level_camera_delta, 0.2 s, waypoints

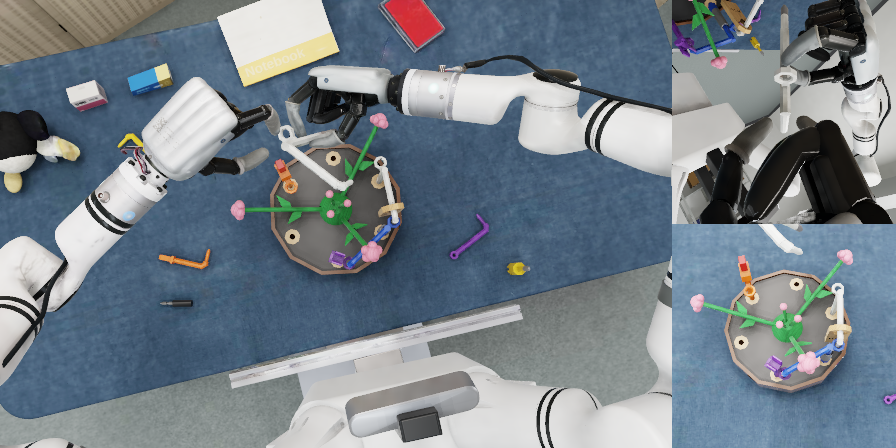R -39 668 182, -62 7 -78, -77 11 62, 10, tips -19 104 110, -36 115 135, -30 83 79, -44 83 63, -60 81 54. L -82 607 163, 86 49 -18, 46 -55 70, 23, tips 17 98 119, 42 120 139, 32 81 77, 43 81 61, 56 86 48. Camera 1008, 0 99 10, 100 0 0

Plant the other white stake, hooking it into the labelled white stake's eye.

R500500500500500500490t500500500i500500500 L507503499500501502499t500500499i500500500
